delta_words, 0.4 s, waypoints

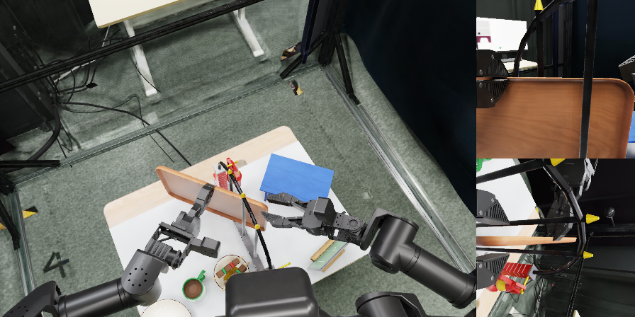R 65 1057 356, -85 40 34, 37 0 93, 40. L -107 1061 417, 36 28 89, -10 96 -26, 3. Camera 1359, -2 90 44, 100 2 0

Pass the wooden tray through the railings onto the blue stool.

R left 5 down 3 away 2 tipaway 0 open 1 L right 39 down 3 near 18 tipnear 1 cw 1 tipright 1 close 3
